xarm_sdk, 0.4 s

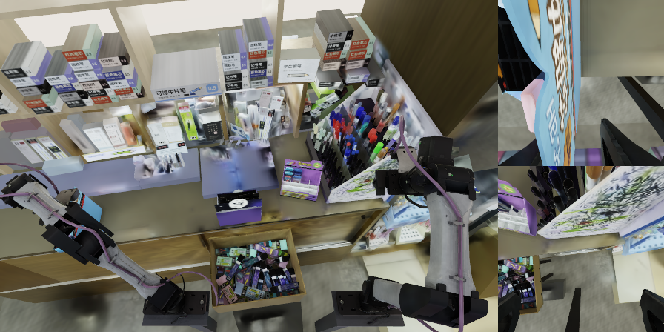R 277 -350 319, 49 1 -87, 1 -100 -1, 90. L 227 666 155, 1 -1 -100, 13 -99 1, 30. Camera -133 43 1016, 56 3 -83, 0 -100 -3
right.set_servo_cartesian([276.6, -350.0, 318.6, -179.5, -29.5, 0.3])
right.set_gripper_position(850)
left.set_servo_cartesian([226.7, 666.0, 154.5, 179.6, -0.5, 7.4])
left.set_gripper_position(282)

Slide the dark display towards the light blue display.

left.set_servo_cartesian([224.1, 663.4, 204.4, 184.9, -4.3, 7.1])
left.set_gripper_position(283)
